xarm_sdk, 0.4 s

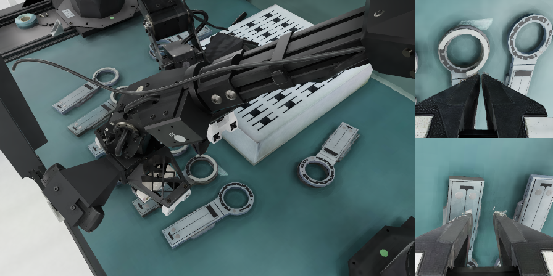R -200 -90 40, 1 21 -98, -15 97 21, 16. L -101 -106 73, 2 -26 -96, 2 -96 27, 0. Camera -301 -386 510, 39 51 -77, 79 -62 -1
right.set_servo_cartesian([-200.3, -90.2, 39.7, 168.1, 2.4, -171.9])
right.set_gripper_position(212)
left.set_servo_cartesian([-101.1, -106.2, 73.0, 164.6, -0.6, 1.6])
left.set_gripper_position(0)

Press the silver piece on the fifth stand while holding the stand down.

right.set_servo_cartesian([-203.7, -93.4, 24.4, 168.0, 2.3, -171.9])
right.set_gripper_position(203)
left.set_servo_cartesian([-76.6, -104.9, 35.8, 164.8, -0.6, 1.7])
